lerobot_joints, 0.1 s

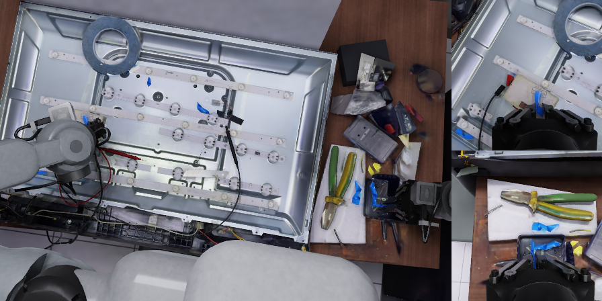R joints 65 26 -153 111 32 -2 -25, 267 -325 61, -3 27 -96, 100 9 -1, 7. L joints 137 10 -64 -126 -130 -4 -57, 319 356 120, 33 18 -93, 47 -88 0, 13. Camera 108 13 1361, 17 3 -99, 17 -99 0
{"right_j1.pos": 64.9, "right_j2.pos": 26.4, "right_j3.pos": -153.0, "right_j4.pos": 110.7, "right_j5.pos": 31.6, "right_j6.pos": -2.2, "right_j7.pos": -25.0, "right_grip.pos": 8, "left_j1.pos": 136.8, "left_j2.pos": 10.0, "left_j3.pos": -63.9, "left_j4.pos": -126.4, "left_j5.pos": -129.6, "left_j6.pos": -4.1, "left_j7.pos": -56.8, "left_grip.pos": 14}

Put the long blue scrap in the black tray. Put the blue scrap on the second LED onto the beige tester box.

{"right_j1.pos": 62.3, "right_j2.pos": 26.2, "right_j3.pos": -151.1, "right_j4.pos": 109.7, "right_j5.pos": 31.6, "right_j6.pos": -1.8, "right_j7.pos": -24.1, "right_grip.pos": 0, "left_j1.pos": 136.8, "left_j2.pos": 10.0, "left_j3.pos": -63.9, "left_j4.pos": -126.4, "left_j5.pos": -129.6, "left_j6.pos": -4.1, "left_j7.pos": -56.8, "left_grip.pos": 8}
